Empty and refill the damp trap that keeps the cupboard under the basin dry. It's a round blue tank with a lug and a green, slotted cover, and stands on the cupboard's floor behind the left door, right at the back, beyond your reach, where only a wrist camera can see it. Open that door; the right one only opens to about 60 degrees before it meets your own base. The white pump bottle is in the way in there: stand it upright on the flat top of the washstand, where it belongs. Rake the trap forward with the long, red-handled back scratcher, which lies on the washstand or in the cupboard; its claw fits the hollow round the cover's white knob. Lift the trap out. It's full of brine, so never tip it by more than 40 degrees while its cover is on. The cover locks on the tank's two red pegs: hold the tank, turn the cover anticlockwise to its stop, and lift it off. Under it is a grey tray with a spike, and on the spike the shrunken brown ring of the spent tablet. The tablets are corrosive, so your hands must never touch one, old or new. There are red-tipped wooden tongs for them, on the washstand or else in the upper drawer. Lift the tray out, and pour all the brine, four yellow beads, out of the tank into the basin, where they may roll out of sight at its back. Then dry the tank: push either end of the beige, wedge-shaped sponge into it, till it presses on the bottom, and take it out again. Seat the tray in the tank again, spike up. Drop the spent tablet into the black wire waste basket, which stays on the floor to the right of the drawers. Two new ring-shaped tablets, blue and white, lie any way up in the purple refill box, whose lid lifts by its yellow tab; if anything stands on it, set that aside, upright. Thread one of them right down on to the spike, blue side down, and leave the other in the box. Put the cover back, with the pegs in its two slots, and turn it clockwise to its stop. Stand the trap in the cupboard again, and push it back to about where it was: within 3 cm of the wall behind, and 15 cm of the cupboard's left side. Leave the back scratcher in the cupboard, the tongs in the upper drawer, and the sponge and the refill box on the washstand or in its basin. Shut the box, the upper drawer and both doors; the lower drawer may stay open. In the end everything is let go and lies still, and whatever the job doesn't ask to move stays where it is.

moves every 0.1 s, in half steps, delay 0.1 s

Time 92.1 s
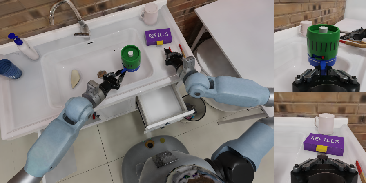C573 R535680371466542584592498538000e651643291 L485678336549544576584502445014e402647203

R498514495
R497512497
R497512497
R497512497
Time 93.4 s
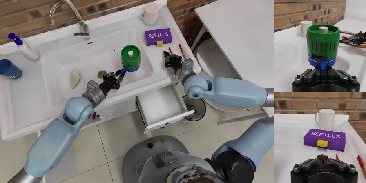C573 R535684371465542584592499539000e650644292 L485678336549544576584502445014e402647203

hold
R491508516
R483516532
R485516541
R490514541
R494506536
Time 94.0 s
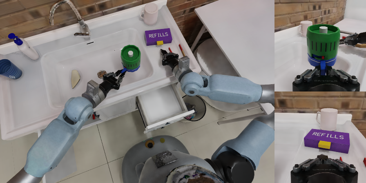C573 R531687376465542583592499539000e647644295 L485678336549544576584502445014e402647203

R497502533
R499480530
R501464524
R500438522
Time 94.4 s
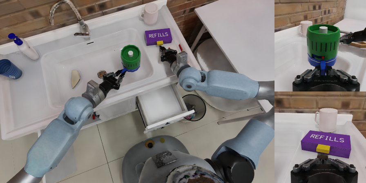C573 R530687381465543583592499539000e644643297 L485678336549544576584502445014e402647203

R498428521
R498424527
R497428533
R496434542
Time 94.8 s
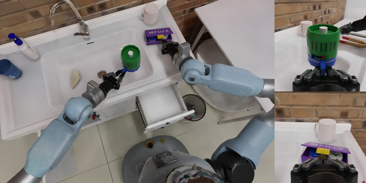C573 R530675385465543583592498539000e644640297 L485678336549544576584502445014e402647203

R495438550
R495450559
R496458563
R495470565
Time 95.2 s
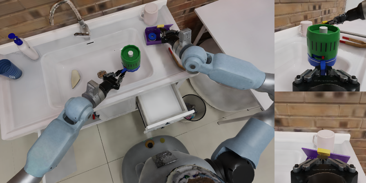C573 R528665394465543583592498540000e640637299 L485678336549544576584502445014e402647203

R496478563
R501486546
R514460508
R521430474
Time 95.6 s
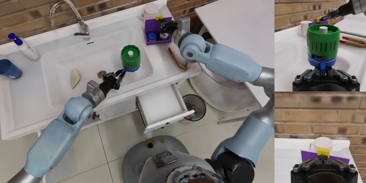C573 R527661403465543583592498539000e636635302 L485678336549544576584502445014e402647203

R513436479
R501472492
hold
hold
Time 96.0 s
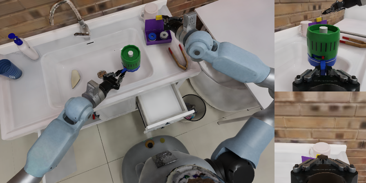C573 R529653400465542584592499539000e639633299 L485678336549544576584502445014e402647203

R504494469502494501540
R509488441504486502540
R508482432505482504540
R505480431505480504540
R505480429506480502540
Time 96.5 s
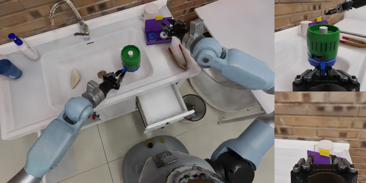C573 R531651390457540581588499547045e647636293 L485678336549544576584502445014e402647203

R508480432506482502540
R505480431506480502537e542512450
R505482429505480504523e541514448
R506484433504482502511
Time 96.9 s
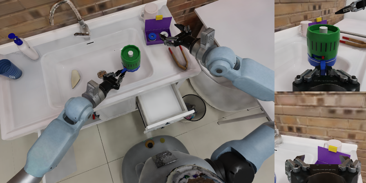C573 R533648376445537575580499559096e656640284 L485678336549544576584502445014e402647203

R492492434504484502500
R479496431505484504500
R475498434505484504500
R468504441505486504500
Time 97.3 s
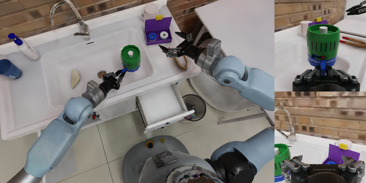C573 R531648362436534569573499568103e661644277 L485678336549544576584502445014e402647203

R458508444505488504500
R455516445503488503500
R455518447504488502500
R455518447504488502500
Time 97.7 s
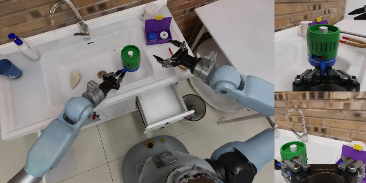C573 R523649351429530564567499574103e662645276 L485678336549544576584502445014e402647203

R458518450501488503500
R473512470502492501500
R478510476502494501500
R478508476
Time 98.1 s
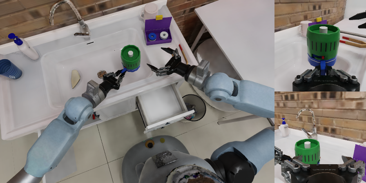C573 R517652343425528560562499579103e661644277 L485678336549544576584502445014e402647203

R480510475502496501500
R483506478502494501500
R485506483
R487504488499496502500
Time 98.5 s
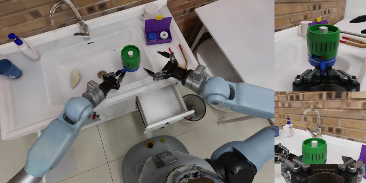C573 R513653339423527558560498580103e660644279 L485678336549544576584502445014e402647203

R489504489
R493504491
R491502490502498501500
R491504490
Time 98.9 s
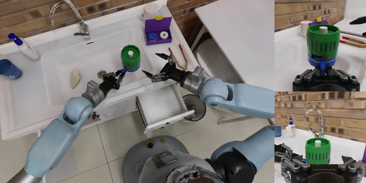C573 R511654337422526556558499581103e659643280 L485678336549544576584502445014e402647203

R492504493
R495502496
hold
hold
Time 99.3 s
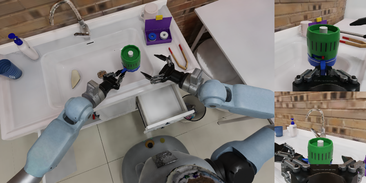C573 R510654336421526556558499582103e658642281 L485678336548544576584502445014e402647203

hold
R476508516
R451518530
R447522539500498500500
R454520538
R462516534
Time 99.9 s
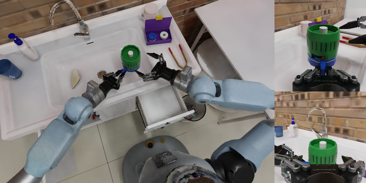C573 R501657340420525555556499583103e651639289 L485678336548544576584502445014e402647203

R469514528
R476510522
R481508520
R485504515
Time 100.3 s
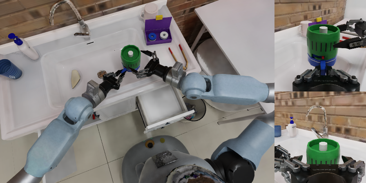C573 R494660344420525555556499583103e645637296 L485678336548544576584502445014e402647203

R489504515
R490502513
R491502511
R491502511
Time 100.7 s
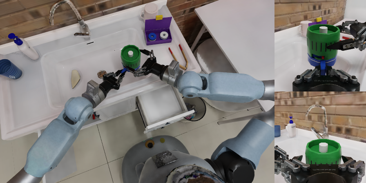C573 R492661346420526555556499583103e642636298 L485678336548544576584502445014e402647203

R493502512
R494502510
R497500507500500500467
R500500504500500500467
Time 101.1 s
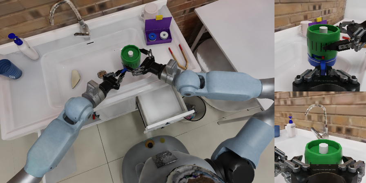C573 R490661348420525555556499583099e640636299 L485678336548544576584502445014e402647203

R501500503500500500475
R500500500500500500478
R500500500500500500478
R500500500500500500478
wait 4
R498500499500488500490
R499500497500476500490
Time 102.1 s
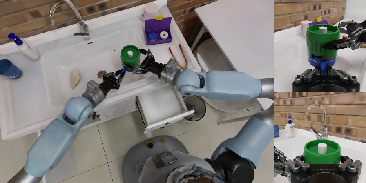C573 R490661348420525554555499583093e640636299 L485678336548544576584502446014e402647203

R500500500500474500490
R498500499500474500490
R498500499498474499490
R500500500498474499490
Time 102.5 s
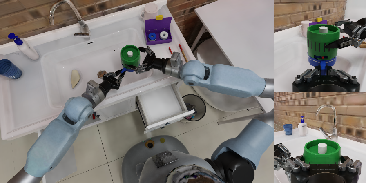C573 R490661348411525538539499592093e644638297 L484678336548544576584502446014e402647203

R501500498500474500490
R499500497500474500490
R498500499500474500490
R498500499500474500490
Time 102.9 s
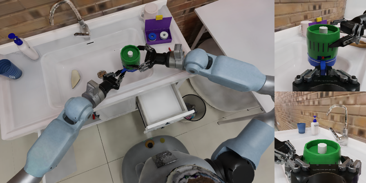C573 R490661347405526520520499598093e643638297 L485678336548544576584502445014e402647203

R498500499500474500490
R498500499500472500490
R498500499500484500490
hold
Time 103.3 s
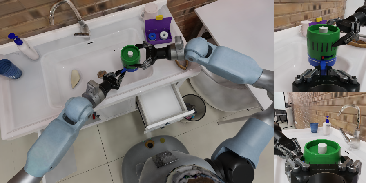C573 R490661347403526503502499600093e640637300 L485678336548544576584502446014e402647203

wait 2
R500494500
R500490500
R500488500
R498484499
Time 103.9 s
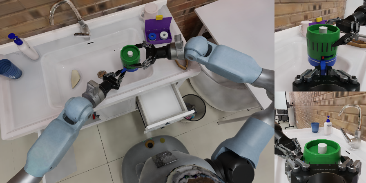C573 R490661347404526502502499600093e639637300 L485678336548544576584502446014e402647203

R498480499
R498478499
R498476499
R499476497
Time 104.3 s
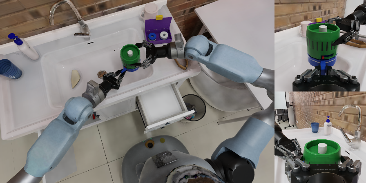C573 R490660347404527502502499600093e639637300 L485678336548544576584502445014e402647203

R499476497
R498476499
R498474499
R498476499
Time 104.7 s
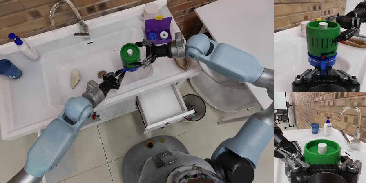C573 R490658347404527502502499600093e639636300 L485678336548544576584502445014e402647203

R498480499
R498488499
R500490500
R500490500
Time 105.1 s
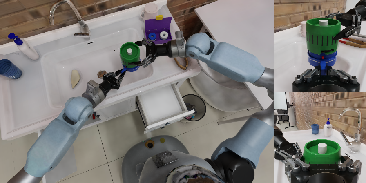C573 R490656347404527502501499600093e639636300 L485678336548544576584502446014e402647203

R500490500
R500490500
R500490500
R502494501
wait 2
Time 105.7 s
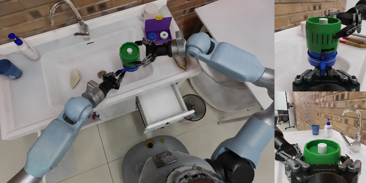C573 R490655346403526502501499600093e639635300 L485678336548544576584502446014e402647203

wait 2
R509454504
R517412507
R542422519501506503490
R563468526502510501490
R572498525500510500490
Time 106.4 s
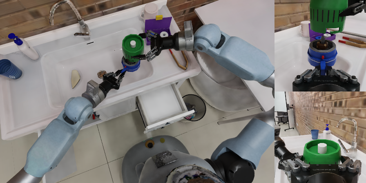C573 R496643348403526504503499600093e642633297 L485678336548544576584502446014e402647203

R541500510
R544500514498504499490
R558502517499506497490
R573498528500510500490
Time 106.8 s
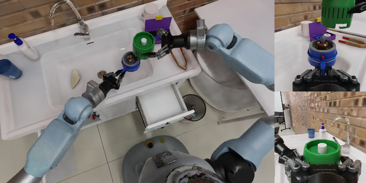C573 R507642351404526507507499600093e648636291 L485678336548544576584502446014e402647203

R545500516500506500490
R545502516500506500490
R557500519501508498490
R571500527500510500490
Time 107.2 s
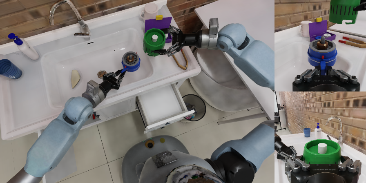C573 R518642355404526512512499599093e654639286 L485678336548544576584502446014e402647203

R545500516
R547506522498508499490
R558510526499512497490
R571508533500514500490
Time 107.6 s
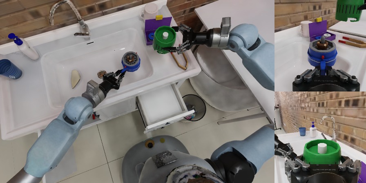C573 R529642359405526517518499598093e658642281 L485678336548544576584502446014e402647203

R544506520500508500490
R542510524500510500490
R555514529500512500490
R567518536500516500490
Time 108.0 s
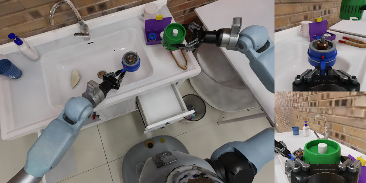C573 R540643363406525524525499597093e662645276 L485678336548544576584502446014e402647203

R544512524498512499490
R542510524498512499490
R555514529500512500490
R569516537500516500490
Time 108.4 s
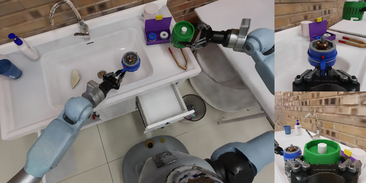C573 R550645369409526532533499594093e665648271 L485678336548544576584502446014e402647203

R544512524500512500490
R542512524500510500490
R555514529501512498490
R569518537498516499490
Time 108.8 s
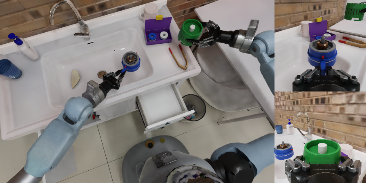C573 R560647374412525540541498591093e666651267 L485678336548544576584502446014e402647203

R544512524498512499490
R544512524500512500490
R555514529500514500490
R570518535500516500490
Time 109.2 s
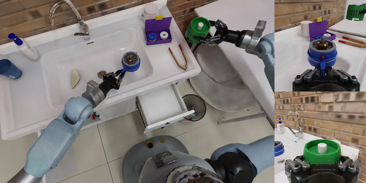C573 R570649379416525548549499587093e668653264 L485678336548544576584502446014e402647203

R546514525498510499490
R546514525498510499490
R555516529498514499490
R570518535500516500490
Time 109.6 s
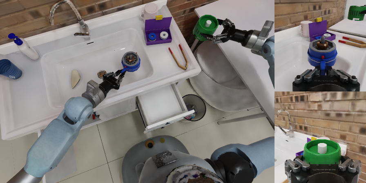C573 R581651384420525554556499583093e669655262 L485678336548544576584502446014e402647203

R547516523500510500490
R547516523498512499490
R555518529498514499490
R570518535500516500490
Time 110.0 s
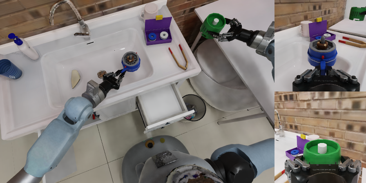C573 R591654389425525561563499578093e669656259 L485678336548544576584502446014e402647203

R547514523501510498490
R547516523498512499490
R557518530498514499490
R570522535498516499490
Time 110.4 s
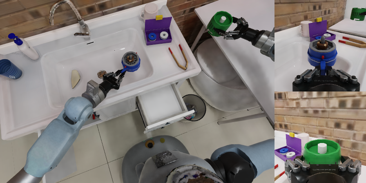C573 R601656394430525567569499572093e670657258 L485678336548544576584502446014e402647203

R548518524498512499490
R546526521500510500490
R553536524500512500490
R564548528498514499490
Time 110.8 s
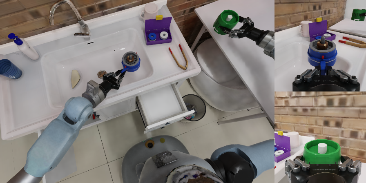C573 R611659399436525573575499566093e670657258 L485678336548544576584502445014e402647203

R541532517498508499490
R539536516498508499490
R544546518500510500490
R554562522498512499490
